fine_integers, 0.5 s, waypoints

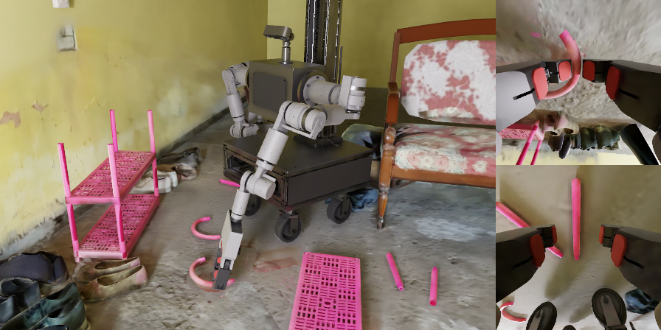R -225 -513 96, -1 1 -100, -94 34 2, 106. L 559 319 43, 23 -13 -97, 52 85 1, 3. Camera 1239 1547 1042, -52 -78 -34, -83 56 0
-22540,-51313,9608,17972,-25703,-231,10600,55884,31894,4295,7802,27768,-928,296

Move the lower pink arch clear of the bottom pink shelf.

-22232,-51279,9433,18009,-25755,-189,10600,56301,31529,7883,7967,27661,-915,0
